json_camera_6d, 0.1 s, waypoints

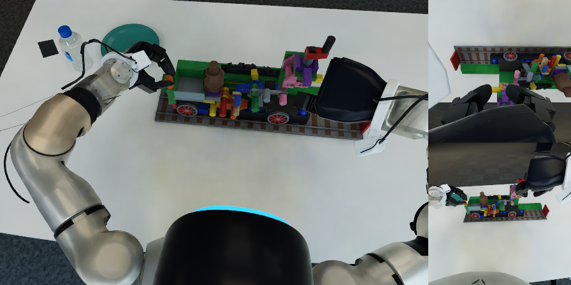R 186 -65 521, 6 -3 100, -99 -9 6, 21, tips -15 65 132, -15 94 129, -51 38 63. L -99 -140 677, 70 36 62, 9 -90 42, 16, tips 3 68 125, 4 91 130, 43 37 57. Camera 699, 0 -44 -90
{"right": {"position": [0.186, -0.065, 0.521], "rotation": [-0.089, 0.995, 0.040, -0.994, -0.091, 0.060], "gripper": 0.021, "thumb": [-0.015, 0.065, 0.132], "index": [-0.015, 0.094, 0.129], "middle": [-0.051, 0.038, 0.063]}, "left": {"position": [-0.099, -0.140, 0.677], "rotation": [-0.711, 0.241, 0.661, 0.089, -0.901, 0.424], "gripper": 0.016, "thumb": [0.003, 0.068, 0.125], "index": [0.004, 0.091, 0.130], "middle": [0.043, 0.037, 0.057]}}

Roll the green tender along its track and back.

{"right": {"position": [0.186, -0.065, 0.521], "rotation": [-0.086, 0.995, 0.043, -0.994, -0.088, 0.062], "gripper": 0.028, "thumb": [-0.015, 0.065, 0.131], "index": [-0.015, 0.093, 0.129], "middle": [-0.051, 0.038, 0.063]}, "left": {"position": [-0.061, -0.137, 0.672], "rotation": [-0.701, 0.234, 0.674, 0.110, -0.898, 0.426], "gripper": 0.000, "thumb": [0.003, 0.068, 0.125], "index": [0.004, 0.091, 0.130], "middle": [0.043, 0.037, 0.057]}}
